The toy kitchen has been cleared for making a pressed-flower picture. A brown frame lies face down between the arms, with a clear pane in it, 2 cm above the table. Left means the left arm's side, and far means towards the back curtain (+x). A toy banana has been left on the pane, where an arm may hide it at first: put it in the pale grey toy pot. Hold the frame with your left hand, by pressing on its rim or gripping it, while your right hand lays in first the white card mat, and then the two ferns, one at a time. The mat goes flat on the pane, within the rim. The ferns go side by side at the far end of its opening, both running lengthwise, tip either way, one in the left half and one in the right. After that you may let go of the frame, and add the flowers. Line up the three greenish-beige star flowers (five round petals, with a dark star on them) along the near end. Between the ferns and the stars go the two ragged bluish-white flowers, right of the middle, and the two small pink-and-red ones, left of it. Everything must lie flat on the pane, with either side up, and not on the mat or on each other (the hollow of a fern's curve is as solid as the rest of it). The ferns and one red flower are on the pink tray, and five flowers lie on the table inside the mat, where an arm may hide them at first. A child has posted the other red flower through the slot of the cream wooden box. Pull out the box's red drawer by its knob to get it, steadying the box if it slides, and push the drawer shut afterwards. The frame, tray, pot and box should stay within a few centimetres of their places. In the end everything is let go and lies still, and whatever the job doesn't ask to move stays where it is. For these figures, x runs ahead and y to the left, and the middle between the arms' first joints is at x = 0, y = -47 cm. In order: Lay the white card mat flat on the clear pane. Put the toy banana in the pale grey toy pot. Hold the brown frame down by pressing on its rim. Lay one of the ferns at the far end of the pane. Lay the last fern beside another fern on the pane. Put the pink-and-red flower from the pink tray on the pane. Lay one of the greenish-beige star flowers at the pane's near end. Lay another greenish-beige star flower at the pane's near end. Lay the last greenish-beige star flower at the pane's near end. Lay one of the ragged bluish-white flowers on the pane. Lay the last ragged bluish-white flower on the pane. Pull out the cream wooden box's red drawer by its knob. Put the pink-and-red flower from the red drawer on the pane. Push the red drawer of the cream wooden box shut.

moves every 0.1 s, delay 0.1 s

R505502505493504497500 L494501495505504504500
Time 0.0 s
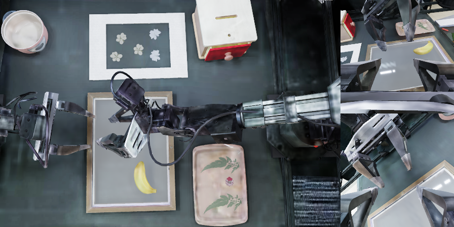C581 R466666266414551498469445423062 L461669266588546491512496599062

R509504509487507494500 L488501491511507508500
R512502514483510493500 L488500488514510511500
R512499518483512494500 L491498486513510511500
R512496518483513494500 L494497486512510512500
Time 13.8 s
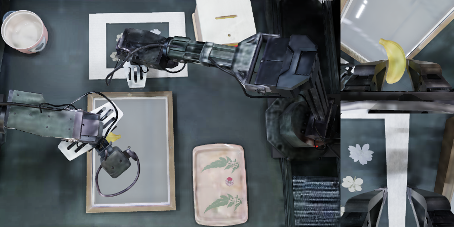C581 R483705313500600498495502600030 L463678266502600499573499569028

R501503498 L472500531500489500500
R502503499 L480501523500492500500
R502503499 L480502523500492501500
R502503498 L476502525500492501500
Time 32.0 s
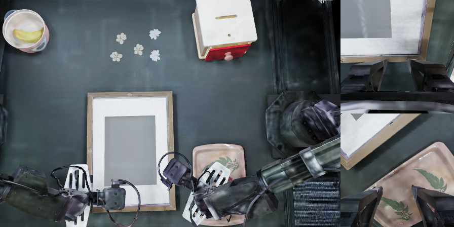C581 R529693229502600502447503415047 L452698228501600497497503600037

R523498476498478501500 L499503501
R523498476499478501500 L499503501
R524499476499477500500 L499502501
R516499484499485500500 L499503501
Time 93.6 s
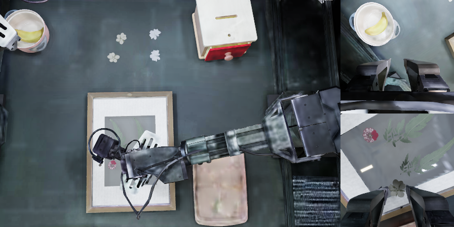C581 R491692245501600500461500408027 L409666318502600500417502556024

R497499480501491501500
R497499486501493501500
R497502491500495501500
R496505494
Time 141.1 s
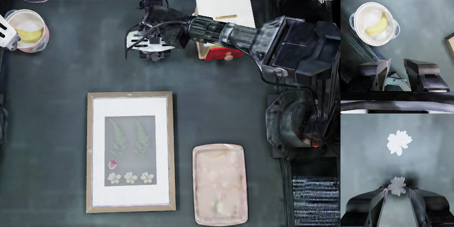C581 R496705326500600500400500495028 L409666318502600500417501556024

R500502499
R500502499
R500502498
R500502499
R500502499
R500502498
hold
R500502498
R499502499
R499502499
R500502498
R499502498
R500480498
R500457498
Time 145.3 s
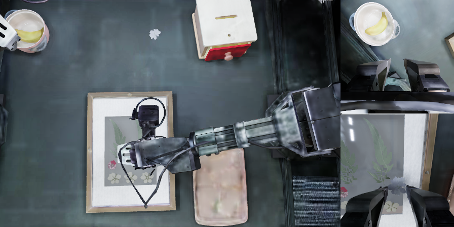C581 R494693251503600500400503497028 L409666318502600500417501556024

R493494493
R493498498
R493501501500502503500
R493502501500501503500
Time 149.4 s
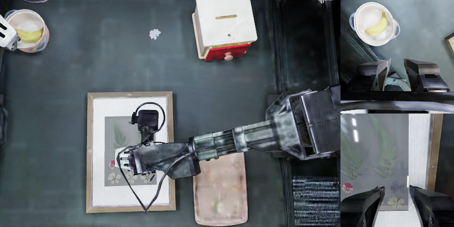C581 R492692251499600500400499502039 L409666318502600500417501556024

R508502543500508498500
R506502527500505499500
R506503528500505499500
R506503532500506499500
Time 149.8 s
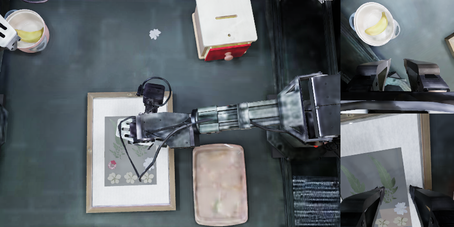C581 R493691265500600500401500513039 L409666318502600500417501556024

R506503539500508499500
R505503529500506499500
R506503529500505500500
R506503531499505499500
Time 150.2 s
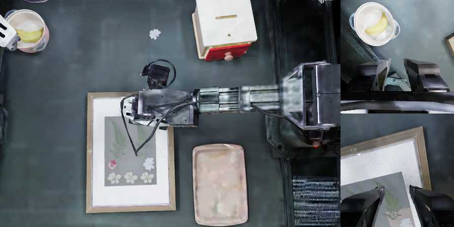C581 R494692277500600500402500521039 L409666318502600500417501556024

R506503538499507499500
R505503530500506499500
R504503529500506499500
R504503531500506499500
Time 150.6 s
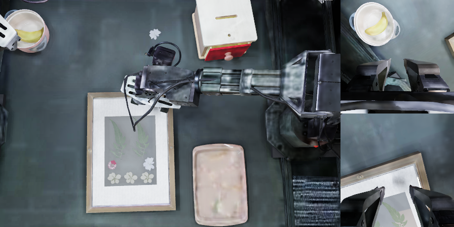C581 R495692288500600500404500529039 L409666318502600500417501556024

R504504538500507499500
R504505530499505499500
R503506529499505499500
R502506532499506499500
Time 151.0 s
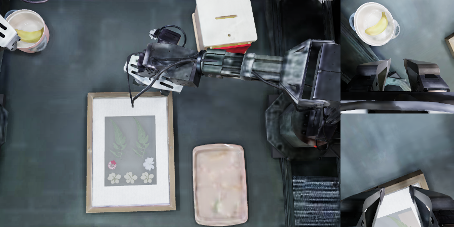C581 R496691300499600500407499537039 L409666318502600500417501556024

R503507538499507498500
R503507529500505499500
R503507529500505499500
R502507532500506499500
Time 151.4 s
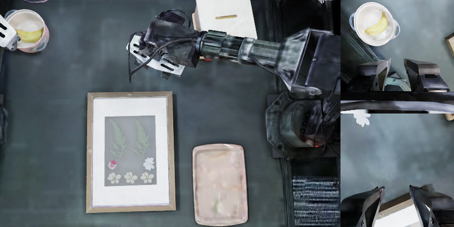C581 R497691311499600500411500545039 L409666318502600500417501556024

R504506539499507498500
R504506531499506498500
R503506530499506499500
R502506532499506499500
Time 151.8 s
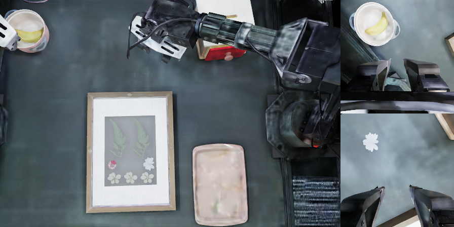C581 R497691323500600500415500552039 L409666318502600500417501556024

R502506536500506499500
R503506530499505499500
R503507525499504499500
R502506521499504499500
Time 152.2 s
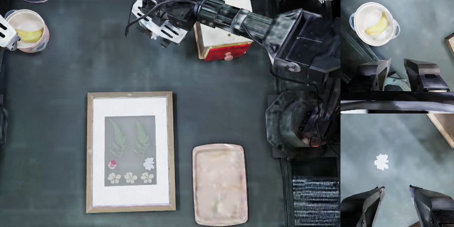C581 R498691334500600500419500559039 L409666318502600500417501556024

R501506519499503499500
R501505517500503499500
R501506514
R501506511499502499500
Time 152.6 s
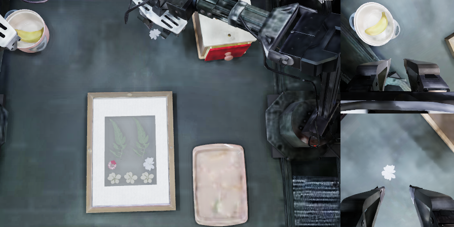C581 R498692341500600500422500562039 L409666318502600500417501556024

R501505510
R501505510500502500500
R501505509
R501505509499501499500
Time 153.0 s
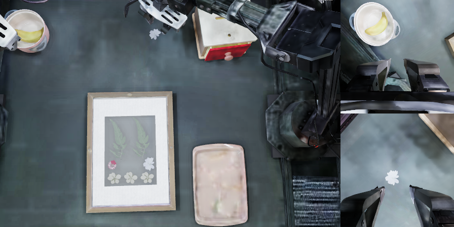C581 R498692344500600500423500564039 L409666318502600500417501556024

R500505507
R500506504
R499505502
R500505500
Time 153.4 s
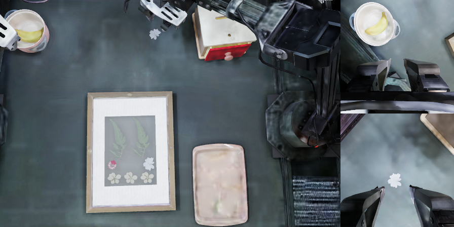C581 R498692346500600499424500565039 L409666318502600500417501556024

R500505500
R500504500
R500502500
hold
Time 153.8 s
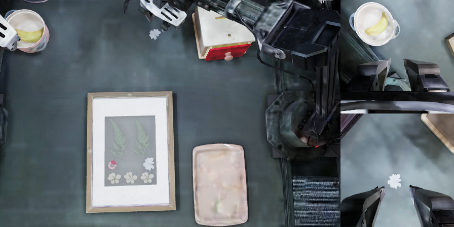C581 R498693346501600499424501565039 L409666318502600500417501556024

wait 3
R495509497
R489516494
R487518491
R490517492
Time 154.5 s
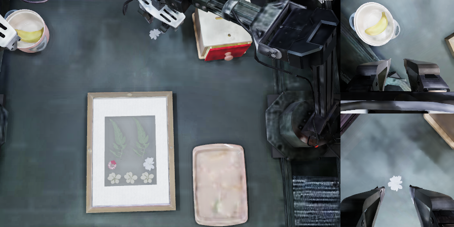C581 R497697346501600499424502565039 L409666318502600500417501556024

R492514492
R496513494
R498513494
R499513493
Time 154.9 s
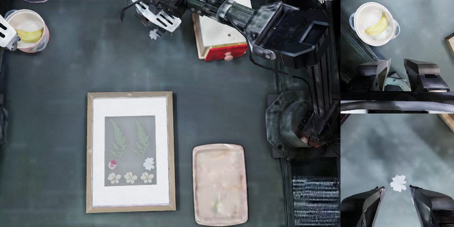C581 R495700345500600499424500565039 L409666318502600500417501556024

R499512493
R500512493
R499512493
R500510493
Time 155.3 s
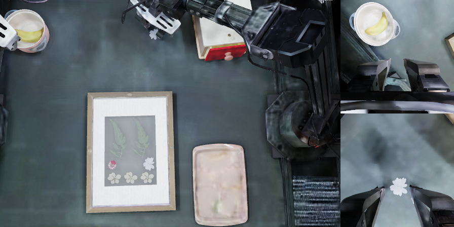C581 R495704345500600499424500565039 L409666318502600500417501556024

R500506493
R500504493
R500504493
R500504493
R499503493500500500495
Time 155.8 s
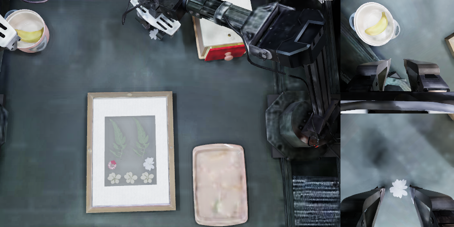C581 R495705345500600499424500565039 L409666318502600500417501556024

R500504493500500499495
R499503494500499499495
R499503494499499500495
R498503494499499500495
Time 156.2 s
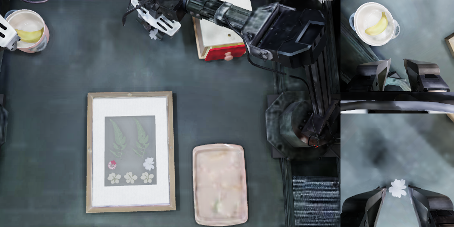C581 R495705345500600500425500566034 L409666318502600500417501556024

R499503495500499500495
R499503496500499500495
R499503496500499500495
R499503497499499499495
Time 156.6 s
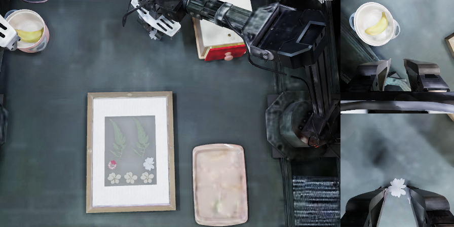C581 R495705345500600500425500566028 L409666318502600500417501556024

R499503496499499499495
R499503497499499499495
R499503497500499500508
R499503497
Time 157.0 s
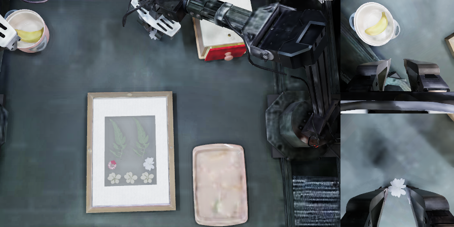C581 R495705344500600500425500566028 L409666318502600500417501556024

R499503497
R499503497
R499503496
R498502497
R499503497
R499503497
R499503497
R499503497
R499503497
R499503497
R499502497
R499503497
R497478496
R494454495
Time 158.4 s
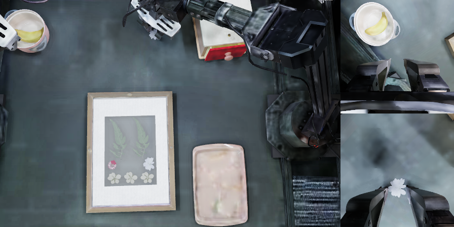C581 R495705344500600500424500565028 L409666318502600500417501556024

R491455483500496500500
R490462474501494502500
R489472466502492503500
R494480476502494502500
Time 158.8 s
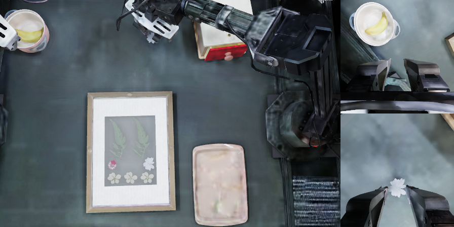C581 R494696336503600498421503561028 L409666318502600500417501556024

R495485475501494502500
R496487472501493502500
R496488467502492502500
R494488472502493503500
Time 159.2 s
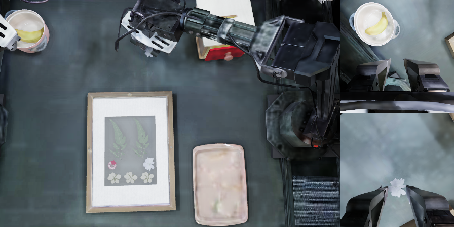C581 R492695325503600498416504554028 L409666318502600500417501556024

R494488472501493502500
R495488470501493502500
R495489466501492502500
R495489472501493502500
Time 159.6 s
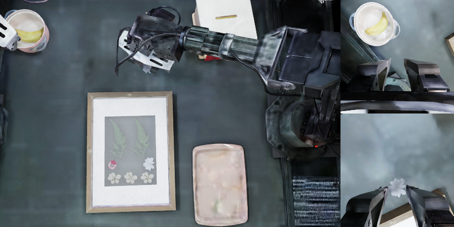C581 R491694313503600498411503545028 L409666318502600500417501556024

R495489473501493502500
R495489471501493502500
R494490465501492502500
R495490472501493502500
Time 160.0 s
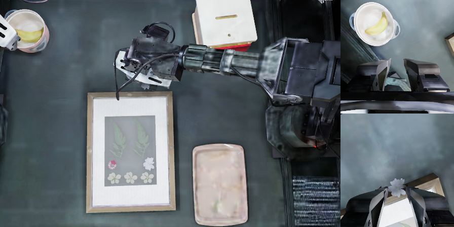C581 R490694301503600498407503536028 L409666318502600500417501556024

R495490472501493502500
R494490470501493502500
R494490465501492502500
R495490472501494502500
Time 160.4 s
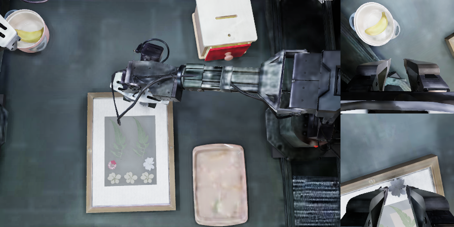C581 R489694289503600499404503527028 L409666318502600500417501556024

R494490472501494503500
R494490470501493503500
R493490465500492502500
R494490472500493502500
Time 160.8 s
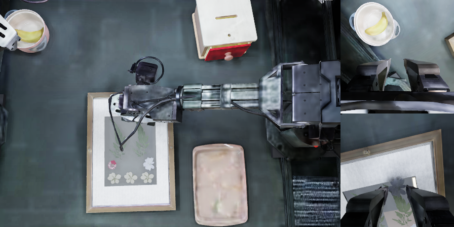C581 R487694277502600499402503517028 L409666318502600500417501556024

R493491472500494502500
R491490469500493502500
R490491464500492502500
R492494471500494502500
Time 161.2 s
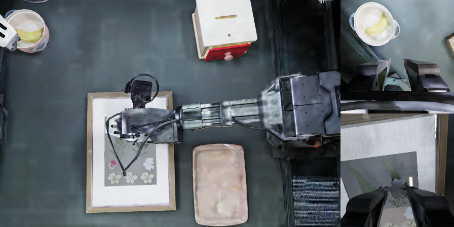C581 R487693265502600499400502508028 L409666318502600500417501556024

R492495472500494502500
R491494473500494501500
R491495474500494501500
R492495476500495501500
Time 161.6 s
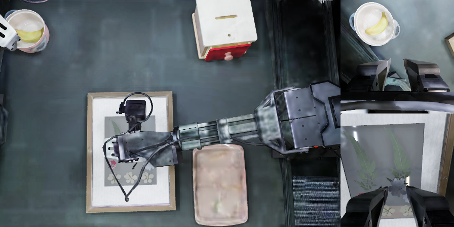C581 R486693253502600499400502499028 L409666318502600500417501556024

R493495482500496501500
R494495490
R494499496
R494502498
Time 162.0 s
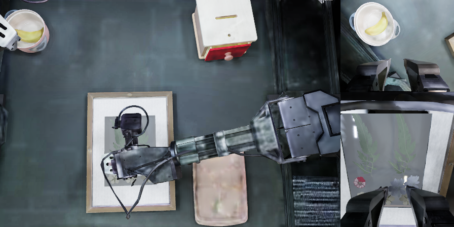C581 R485693247502600499400502493028 L409666318502600500417501556024

R495503499
R495502497500499502500
R496503498
R496504499
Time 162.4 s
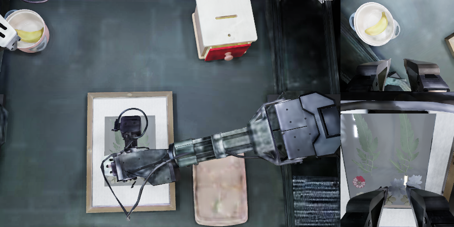C581 R484695245501600499400501493028 L409666318502600500417501556024

R497505499
R498502500
hold
R499498502
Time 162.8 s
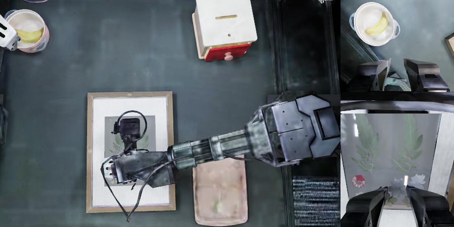C581 R484697244501600499400501492028 L409666318502600500417501556024

R499498502
R499498503
R499498502
R499498502
R499498502
R499498502
hold
hold
hold
R499498500
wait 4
R499499500500500500514
R499499500500500500511
R499498500500500500506
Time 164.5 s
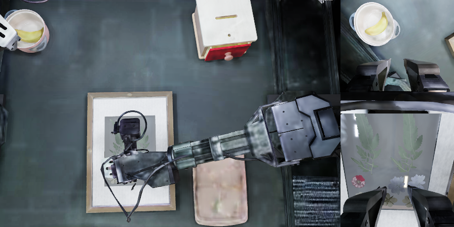C581 R484697244501600499400501492036 L409666318502600500417501556024

hold
hold
hold
R504490504500494500500
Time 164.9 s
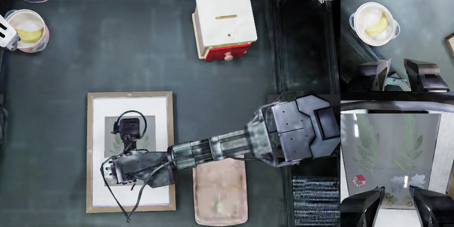C581 R484697244501600499400501492039 L409666318502600500417501556024

R507478508500489500500
R513480513499484499500
R517488515499481498500
R519496516499479497500
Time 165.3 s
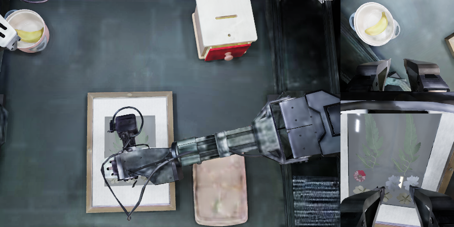C581 R486692247502600499403501477039 L409666318502600500417501556024

R519497516498478498500
R520498516498479498500
R519497516498479498500
R519498516499479498500
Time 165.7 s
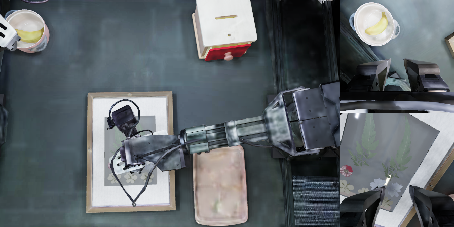C581 R491691253504600498413503451039 L409666318502600500417501556024

R520499515499479498500
R519499515499479498500
R519499516498479498500
R519499516498480497500 L515500504502502497500
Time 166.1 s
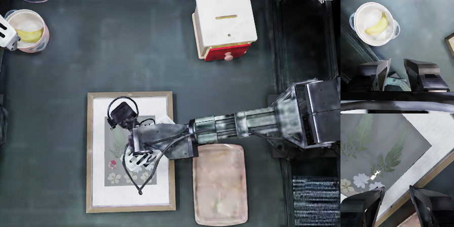C581 R497691258507600499430504428039 L409666318502600500417501556024

R517499514499482498500 L530500508504504495500
R515500510499486498500 L534498509505505494500
R515500509499486498500 L537498508505505494500
R515500511499484498500 L540497510505505493500
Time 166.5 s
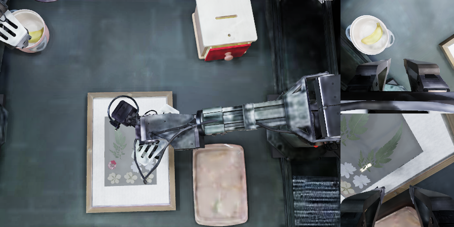C581 R501690263509600499448504415039 L417667321506600504419503559024

R514500511500486498500 L536497509505505493500
R515500511500486498500 L538497509505505493500
R516500512500485497500 L541496510505505493500
R515501510500487497500 L536497508505504493500
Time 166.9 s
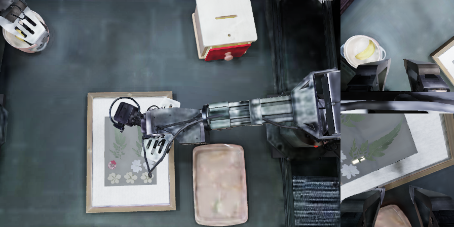C581 R505690266511599500465504406039 L429667325513599508423505564024

R515501511500486497505 L537497508505504493500
R516501511500484497505 L541495510506505492500
R515501510500486498500 L537495509505504493500
R516501510500486497500 L538495508505505493500
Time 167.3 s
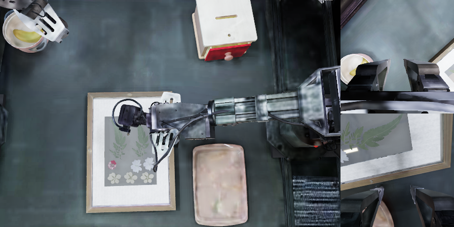C581 R509689270513599503484505401043 L441667328520597513427506568024

R516501511500485497500 L541495509506505492500
R515501510500487497500 L537495508505505493500
R516501511500486497500 L539494508505505492500
R517502512500484497500 L541493509506506492500
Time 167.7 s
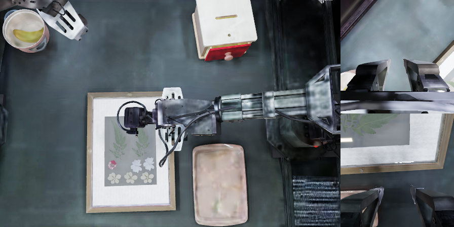C581 R513689274514599506502505400043 L453667332527595517431507572024

R515502510501486497500 L537493509506505493500
R516503510501486497500 L538493508506506492500
R517503510501485497500 L542492508506506492500
R515503509500487497500 L538492508506506493500
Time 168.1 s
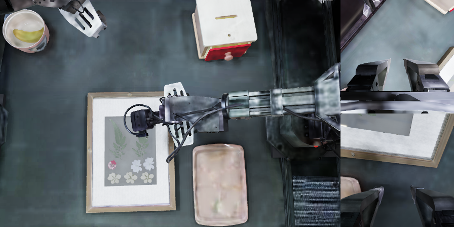C581 R517689278515598510521506402043 L465667335535592520435508576024

R516503510501486497500 L539492507506506492500
R517503511501484496500 L541491508506506491500
R515503510501486497500 L537490508506505492500
R516504510501487496500 L538490508506505492500
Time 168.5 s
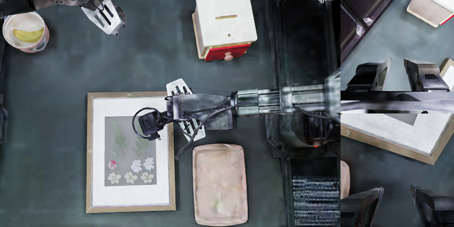C581 R521688282515598514539507408043 L477667339542588523440508580024

R517504511501485496500 L542489508507506491500
R516504509501487496500 L538489507506506492500
R516504510502486497500 L539488506506506492500
R518504511502484496500 L541488508506506491500
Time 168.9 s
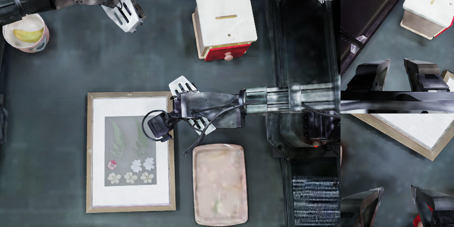C581 R525688286514597519555508417043 L489667342549583526445507583024

R516504509501487496500 L537487507506505491500
R517504509501487496500 L539487506506505491500
R518504511502485496500 L543485507506506491500
R517505509502486496500 L538486506506505492500
